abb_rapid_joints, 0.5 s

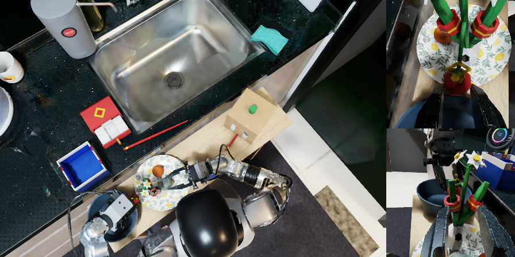R joints -14 -32 44 -15 30 -12 41, 168 67 50, -3 100 6, 99 2 17, 30. L joints 52 66 44 -33 -34 12 -63, 157 199 13, 38 -65 -66, -90 -42 -11, 27. Camera 4 45 1070, 29 -10 -95, -33 -95 0
T_ROB_R: MoveAbsJ [-14.3,-31.9,44.2,-15.0,29.9,-12.0,40.9], vmax, fine, tool0;
T_ROB_R: g_MoveTo 30.0;
T_ROB_L: MoveAbsJ [52.3,65.7,43.6,-33.0,-34.5,11.9,-63.1], vmax, fine, tool0;
T_ROB_L: g_MoveTo 26.9;

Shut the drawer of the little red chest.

T_ROB_R: g_MoveTo 29.3;
T_ROB_L: MoveAbsJ [52.0,65.8,43.1,-32.6,-33.9,11.5,-63.2], vmax, fine, tool0;
T_ROB_L: g_MoveTo 40.7;
